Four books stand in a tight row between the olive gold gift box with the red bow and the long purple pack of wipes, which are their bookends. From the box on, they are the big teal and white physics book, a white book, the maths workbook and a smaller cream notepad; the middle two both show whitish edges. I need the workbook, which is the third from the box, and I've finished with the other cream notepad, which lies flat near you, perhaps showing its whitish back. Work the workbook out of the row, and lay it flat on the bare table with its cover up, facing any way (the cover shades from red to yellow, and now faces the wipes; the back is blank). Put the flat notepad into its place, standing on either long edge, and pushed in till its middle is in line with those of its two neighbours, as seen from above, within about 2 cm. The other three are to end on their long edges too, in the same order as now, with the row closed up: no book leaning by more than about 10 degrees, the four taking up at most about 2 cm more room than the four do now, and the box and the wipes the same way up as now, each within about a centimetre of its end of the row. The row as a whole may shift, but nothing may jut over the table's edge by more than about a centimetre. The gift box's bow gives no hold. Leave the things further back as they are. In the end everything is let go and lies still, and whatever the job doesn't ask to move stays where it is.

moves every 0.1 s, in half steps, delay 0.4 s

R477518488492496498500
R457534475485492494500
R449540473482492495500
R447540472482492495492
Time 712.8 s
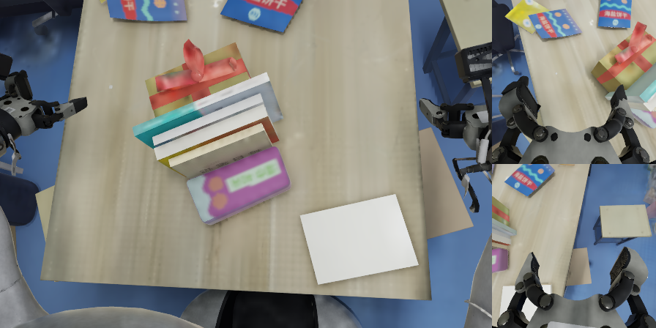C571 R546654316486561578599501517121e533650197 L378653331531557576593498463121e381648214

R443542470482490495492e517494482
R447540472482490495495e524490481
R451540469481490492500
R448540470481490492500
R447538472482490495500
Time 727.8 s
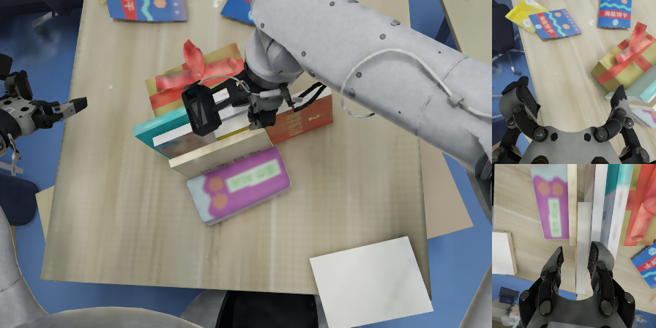C571 R467663312467594490468499595042e543586266 L378653331531557576593498463121e381648214

R531508519501500494512e471472507
R527514521502500496512
R524516519502500496508
R518514514e478496507
R513512509e476492507
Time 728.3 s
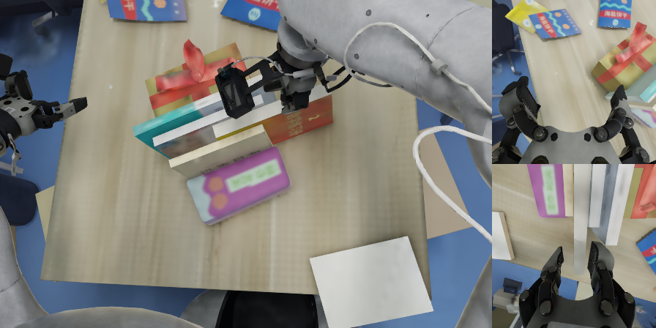C571 R480664318473596490469501595044e538569267 L378653331531557576593498463121e381648214

R514508512
R512508511
R510508507
R511510506e477494506
R508508506498500499500e472490506
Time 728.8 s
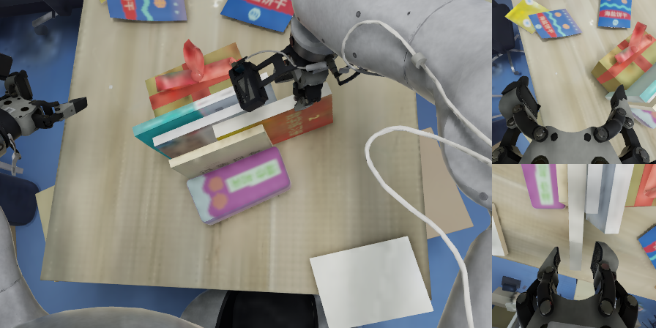C571 R484667322474596491469500595053e533568269 L378653331531557576593498463121e381648214

R511504506
R503500504
hold
hold
hold
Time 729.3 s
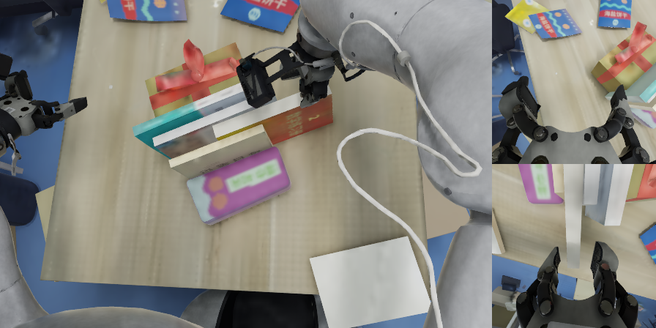C571 R487669324475596491469501595054e530568270 L378653331531557576593498463121e381648214

R496528495
R490554490
R485570481
R484570483
R490548490498500499482e476522507
R497528494498500499482e477508506
R502510501501500498462
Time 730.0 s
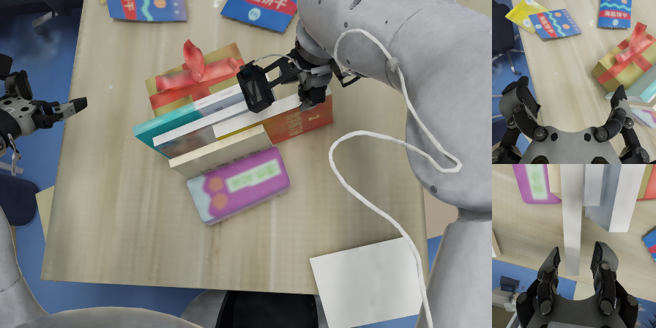C571 R485675323475596492469500595054e529570270 L378653331531557576593498463121e381648214

R502504501500500500471
R500502500500500500481
R500502500500500500481
R500502500500500500480
hold
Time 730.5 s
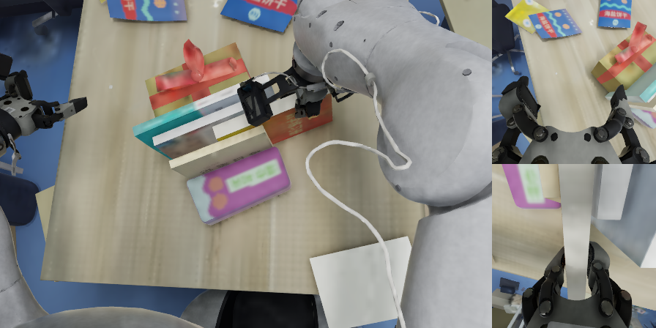C571 R484684322475596491469501595029e525575272 L378653331531557576593498463121e381648214

hold
hold
hold
hold
hold
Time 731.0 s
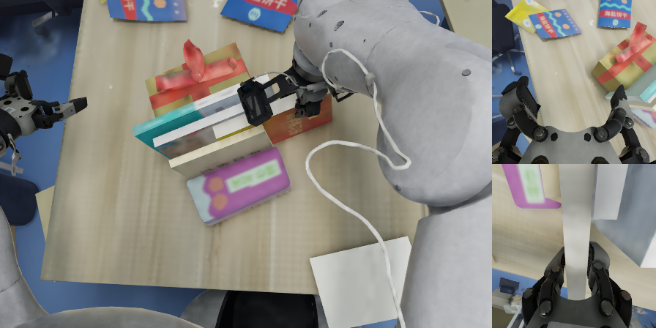C571 R484684322475596491469501595029e525575272 L378653331531557576593498463121e381648214

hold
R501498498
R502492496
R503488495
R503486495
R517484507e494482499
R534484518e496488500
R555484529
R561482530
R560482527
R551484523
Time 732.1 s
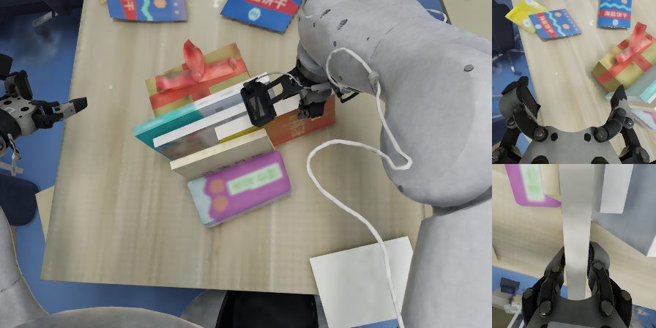C571 R486682321475596490468502595029e526573271 L378653331531557576593498463121e381648214

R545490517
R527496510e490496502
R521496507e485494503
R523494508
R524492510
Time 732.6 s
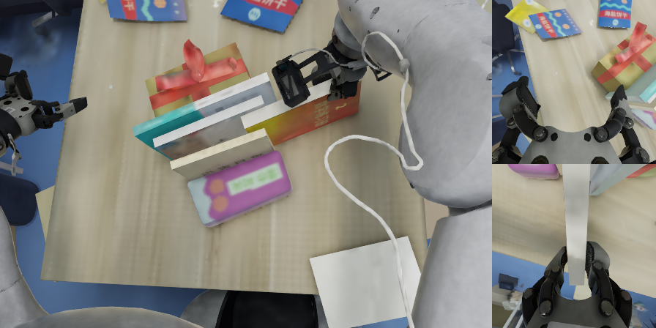C571 R500678327475596491468501595029e528573271 L378653331531557576593498463121e381648214

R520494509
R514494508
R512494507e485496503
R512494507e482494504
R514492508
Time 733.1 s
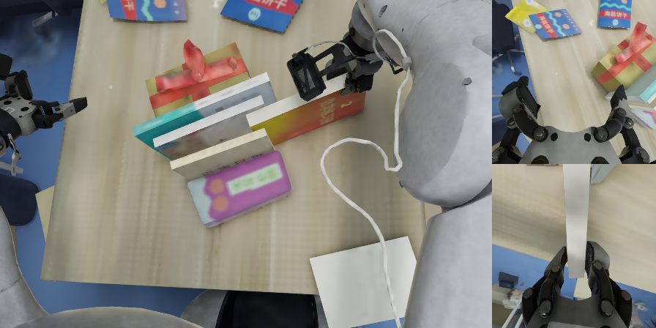C571 R506678329475596490468501595029e527574271 L378653331531557576593498463121e381648214

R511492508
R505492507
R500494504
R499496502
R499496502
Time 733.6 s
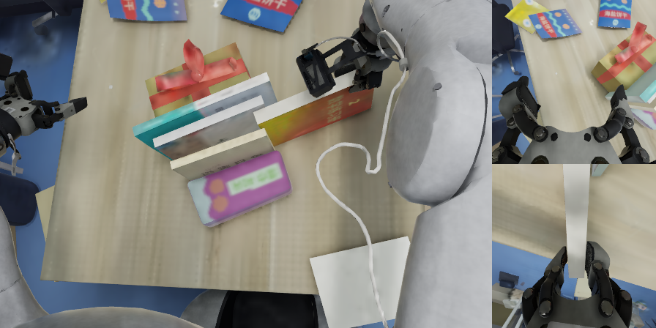C571 R509677329475596490468502595029e526574272 L378653331531557576593498463121e381648214

R499496502
R499496502
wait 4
R499498502500500500516
R499500502500500500516
R500502500501500498512
R500504496
R497502496
